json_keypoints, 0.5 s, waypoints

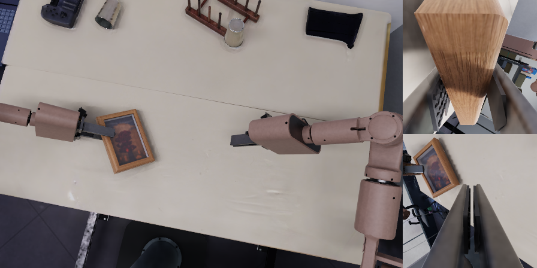R 535 -197 162, -11 71 -70, -4 -70 -71, 2. L 495 157 66, 4 -90 -42, 26 -40 88, 28. Camera 410 -137 895, 17 4 -99, 20 -98 -1
{"right": {"points": [548.6, -282.3, 246.0, 535.7, -189.6, 170.2, 534.7, -204.9, 154.8]}, "left": {"points": [490.1, 265.1, 116.5, 501.5, 146.9, 86.7, 489.0, 166.2, 44.5]}}

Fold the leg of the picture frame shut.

{"right": {"points": [548.6, -282.2, 245.9, 535.6, -189.6, 169.9, 534.7, -204.7, 154.8]}, "left": {"points": [487.0, 268.2, 107.6, 495.4, 154.3, 69.3, 490.4, 161.7, 51.5]}}
